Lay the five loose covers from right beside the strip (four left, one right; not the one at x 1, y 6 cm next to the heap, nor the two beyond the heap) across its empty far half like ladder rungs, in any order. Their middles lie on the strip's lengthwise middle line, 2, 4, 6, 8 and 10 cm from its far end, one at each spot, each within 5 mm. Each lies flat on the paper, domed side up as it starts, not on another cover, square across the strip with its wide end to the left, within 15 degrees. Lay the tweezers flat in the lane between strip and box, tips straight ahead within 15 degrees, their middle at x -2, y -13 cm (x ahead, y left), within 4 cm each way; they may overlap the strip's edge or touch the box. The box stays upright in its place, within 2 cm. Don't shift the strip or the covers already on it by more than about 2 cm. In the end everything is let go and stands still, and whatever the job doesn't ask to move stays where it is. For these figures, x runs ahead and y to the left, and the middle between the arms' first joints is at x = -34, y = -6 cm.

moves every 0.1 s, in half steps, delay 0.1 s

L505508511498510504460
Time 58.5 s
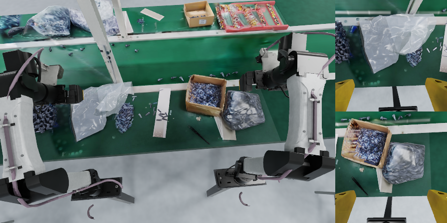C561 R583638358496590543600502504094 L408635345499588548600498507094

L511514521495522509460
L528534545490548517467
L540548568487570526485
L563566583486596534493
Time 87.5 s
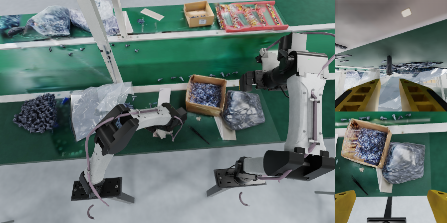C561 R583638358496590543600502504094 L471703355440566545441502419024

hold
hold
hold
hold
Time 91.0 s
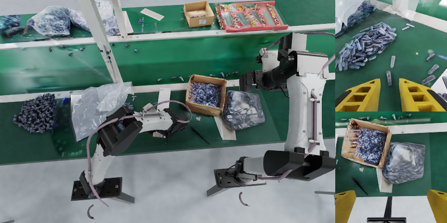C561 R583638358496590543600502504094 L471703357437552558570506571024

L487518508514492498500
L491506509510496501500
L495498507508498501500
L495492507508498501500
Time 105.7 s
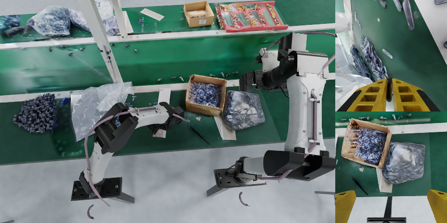C561 R583638358496590543600502504094 L468704356439565545539574445006

L526450499430592557495
L526452499432590555495
L526452499438584552495
L526454499441580547495
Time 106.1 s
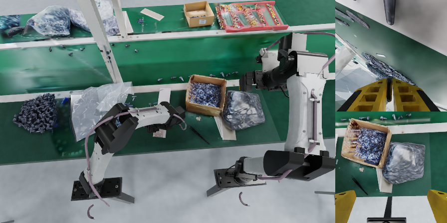C561 R583638358496590543600502504094 L469703355439567543492548413006

L522460499449572541495
L520464500454566538495
L518470500464554533495
L516474500471546528495
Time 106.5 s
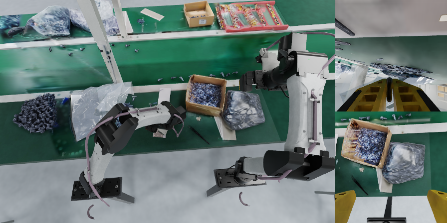C561 R583638358496590543600502504094 L470702355440568541458517411006

L514478502482534518495
L512482501492524513495
L512478503497518508495
L512478503503514506495
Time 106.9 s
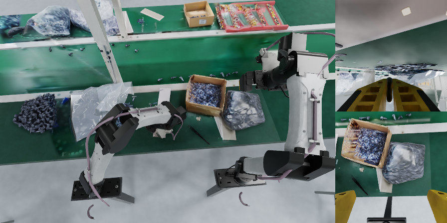C561 R583638358496590543600502504094 L470703354439568540446502416006

L512476503504512503495
L512476503504510503495
L510476501506510503495
L512476503506508503495
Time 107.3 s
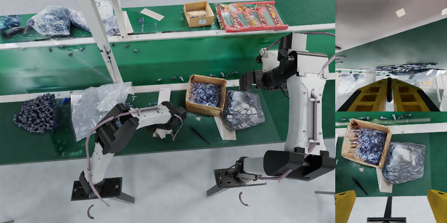C561 R583638358496590543600502504094 L470703354439568540445500417006

L510476503506508503495
L507476507508506501495
L503478508506504501495
L503480506506502499495
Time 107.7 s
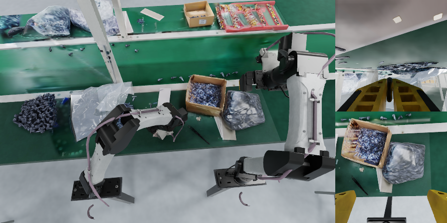C561 R583638358496590543600502504094 L471702354440567543442499419006

L502482504
L504484503
L502488502
L502492502
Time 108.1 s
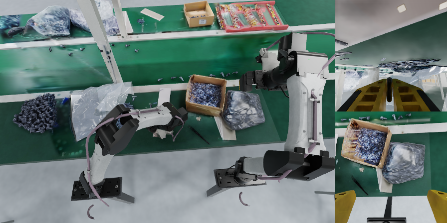C561 R583638358496590543600502504094 L471701355440566545441501419006

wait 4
L498504498
L496508498
L492512499
L488518499
L486520498
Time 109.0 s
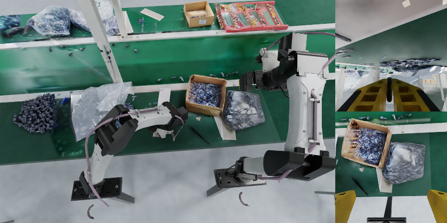C561 R583638358496590543600502504094 L472700355441567545441503419006

L479520494
L479518494497498504495
L481516494497498504495
L483514494
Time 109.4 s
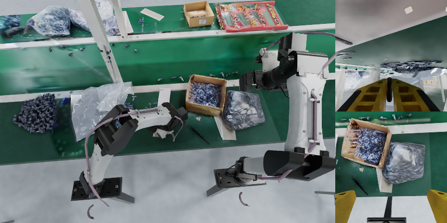C561 R583638358496590543600502504094 L472701355441567546441503419006

L483514494
L483514496
L483514496
L487510495
L492508497
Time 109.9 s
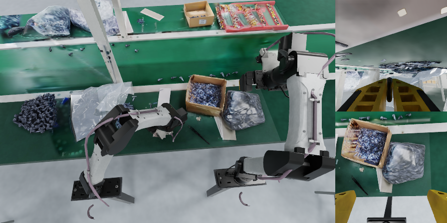C561 R583638358496590543600502504094 L471702354441567545441502419006

L494506499
L496504500
hold
hold
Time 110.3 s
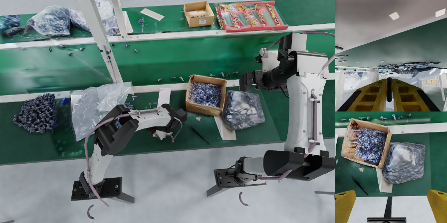C561 R583638358496590543600502504094 L470703354440566545441501419006

hold
L509496493500500502532
L520492485502500504532
L530486482502500504520
L540484485506500499500
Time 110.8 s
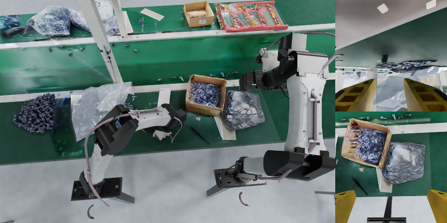C561 R583638358496590543600502504094 L470701353439566544441499419036

L539492489508500497500
L529500490
L520504496
L518508498
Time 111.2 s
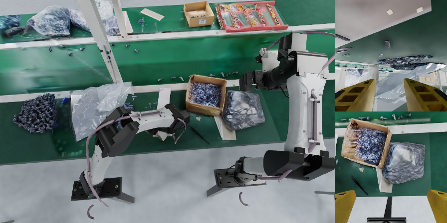C561 R583638358496590543600502504094 L473698351439565546441502419037

L516510498
L516510498
L516510498
L516510498
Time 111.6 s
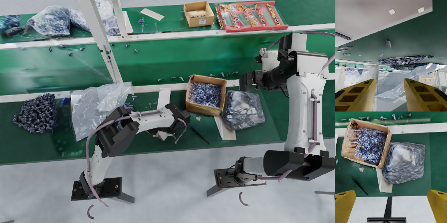C561 R583638358496590543600502504094 L473698351439565546441502419037

L512508497
L506504497
hold
hold
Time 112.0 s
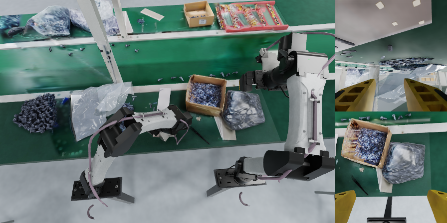C561 R583638358496590543600502504094 L475699351439565546441502419037

hold
hold
L496500500503486488507
L492498501507472473507
L488498499511442444500
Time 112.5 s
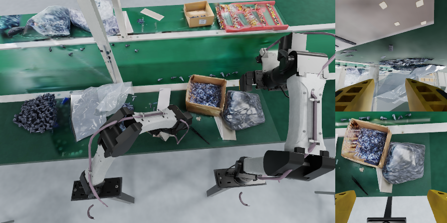C561 R583638358496590543600502504094 L475699351439565546443504418042

L486496498516418417500
L488488497518396401500
L491482489515386395500
L500492484508382398500
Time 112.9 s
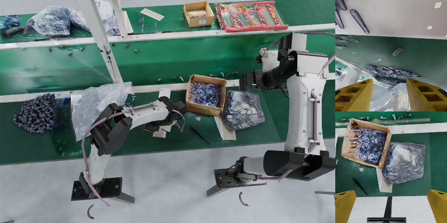C561 R583638358496590543600502504094 L473699353451581532483527405043

L508502479500380401500
L513514478489386413500
L515522476482392422500
L517528478480412438500
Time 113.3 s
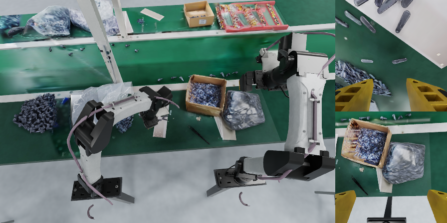C561 R583638358496590543600502504094 L472701354478596515550524417043

L517530476480428450500
L516522480486454465500
L510518481489474477500
L504510483492486485500
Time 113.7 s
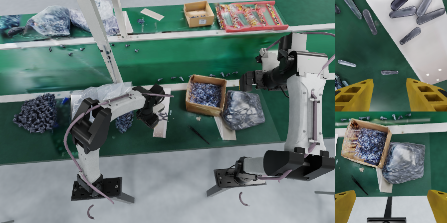C561 R583638358496590543600502504094 L474706353494600505578507438043

L500506486495492489500
L499502490495494491500
L499500490495496493500
L499500492495496493500
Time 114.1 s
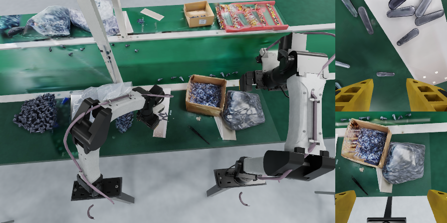C561 R583638358496590543600502504094 L475707352496600503580505440043

L497500492497498492500
L497500492497498492500
L498496496
L502488502
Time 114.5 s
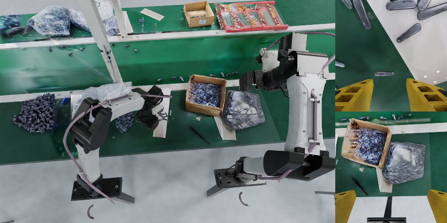C561 R583638358496590543600502504094 L474709350498600501581502442043

L504488503
L502490502
L500496502
hold
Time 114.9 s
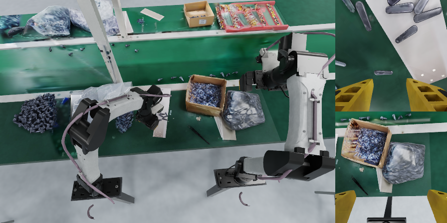C561 R583638358496590543600502504094 L474707351500600502581501442043

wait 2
L496506502
L495510505
L491518507498500502500
L489524507
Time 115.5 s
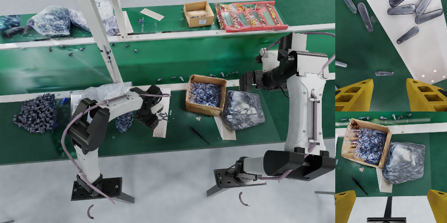C561 R583638358496590543600502504094 L474708351501600502582501442043

L491528505496500502500
L490534501494500503500
L494534497493500505500
L493534493493502505500
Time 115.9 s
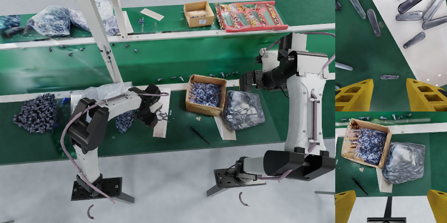C561 R583638358496590543600502504094 L473708353502600504582501443043

L495534491493502505500
L495530491493502505500
L495528491491502505500
L495528493493502505500
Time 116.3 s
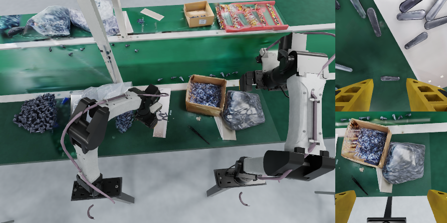C561 R583638358496590543600502504094 L473709353502600504582501443043

L497528492493502505500
L497522494493500505500
L500512496
hold
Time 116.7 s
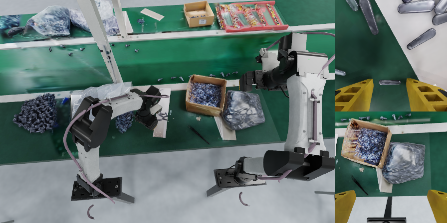C561 R583638358496590543600502504094 L473712352500600501582501443043

hold
L502502502500500500477
L502502502500500500477
L500502500500500500489
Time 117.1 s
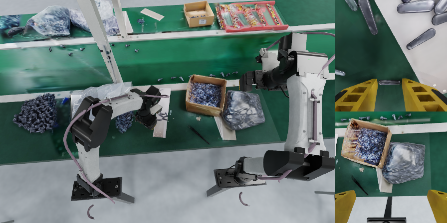C561 R583638358496590543600502504094 L473712352500600501582500443030

L500502500500500500493
L500502500500500500493
L500502502500500500493
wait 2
L505472509507500495490
L510440517517500490490
L518422532523498487490
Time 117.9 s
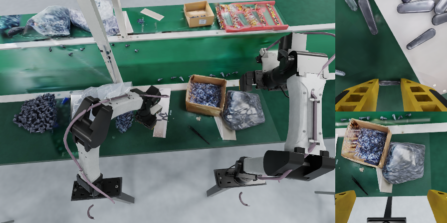C561 R583638358496590543600502504094 L473712352500600501582500443028

L526404549530494482490
L551406601536480483490
L568418645540466485490
L576442674540452485490
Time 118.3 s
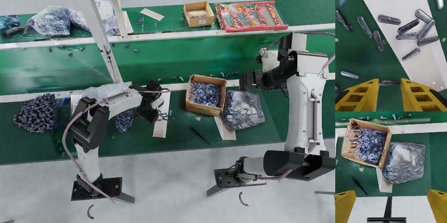C561 R583638358496590543600502504094 L479704362507599512584501445028

L563478668533444490490
L551496657531440490490
L545496652533438488490
L529498623531446488490
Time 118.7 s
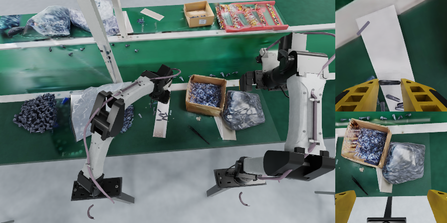C561 R583638358496590543600502504094 L493704389509595530594502466028

L516502601527454489490
L504498566519466494490
L495490545514476496490
L491478529512484499490
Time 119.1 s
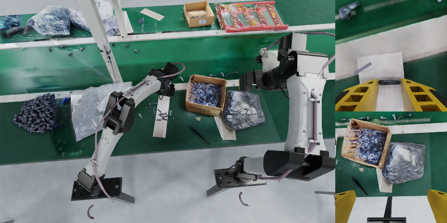C561 R583638358496590543600502504094 L497711401506592539599500484028

L491470523512488499490
L492468521510490499490
L492468519510492499490
L492468519510492499490
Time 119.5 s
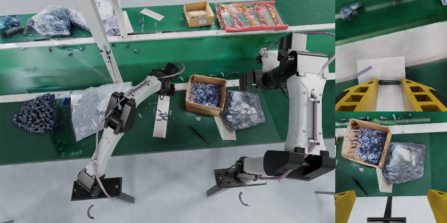C561 R583638358496590543600502504094 L497711402505592540599500486028

L492470517510492499490
L494470515508494499490
L497472512508496497490
L501474508506498497490
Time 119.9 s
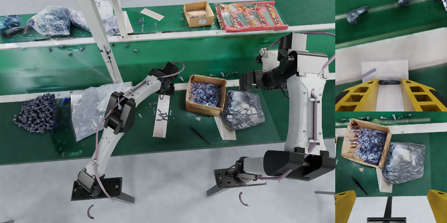C561 R583638358496590543600502504094 L496710404504591541599501489028

L500480504
L502480502
L502480502
L502480502
L502482502
L502484502
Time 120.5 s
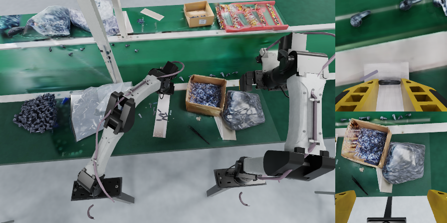C561 R583638358496590543600502504094 L496710404504590542599501490028

L502488502
L502496500
hold
hold
